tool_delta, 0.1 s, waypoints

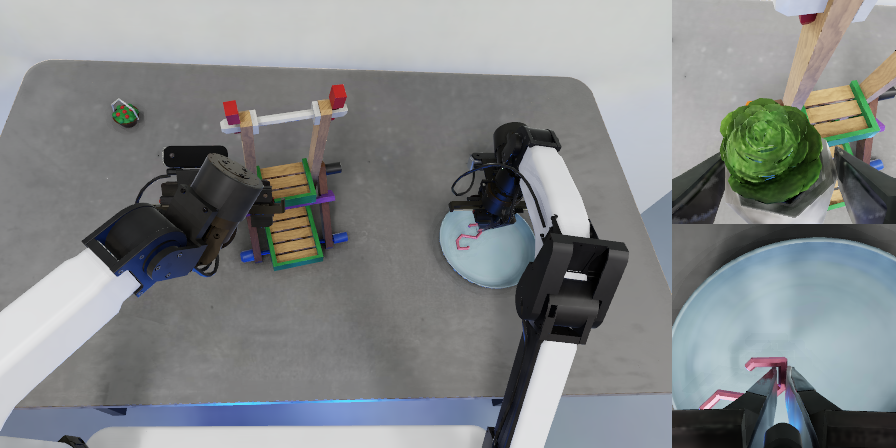R 346 792 438, 1 100 -4, 100 0 5, 5. L -107 565 351, 1 67 74, 100 -6 3, 64. Camera 842, 7 88 48, 100 -8 0

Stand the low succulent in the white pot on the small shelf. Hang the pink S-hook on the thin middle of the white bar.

R499500501500501500495 L501526520500505494460
